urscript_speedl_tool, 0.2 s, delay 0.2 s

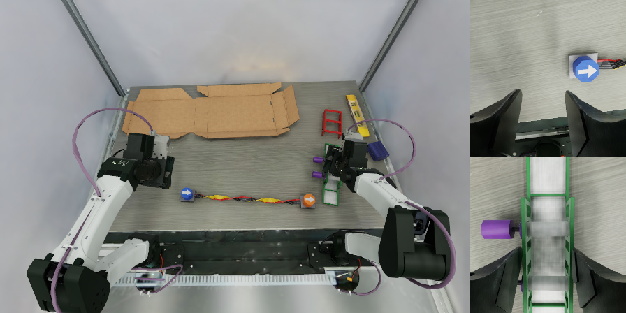R 362 806 418, 15 72 67, 97 0 -22, 54. L -254 728 331, 7 89 45, 99 1 -16, 51. Camera 853, -1 87 50, 100 2 0

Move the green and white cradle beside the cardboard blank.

speedl(in_tool([0.058, -0.094, -0.061, 0.24, 0.05, -0.24]), a=5) # right
rq_move(220) # right
speedl(in_tool([0.000, 0.000, 0.000, 0.00, 0.00, 0.00]), a=5) # left
rq_move(119) # left
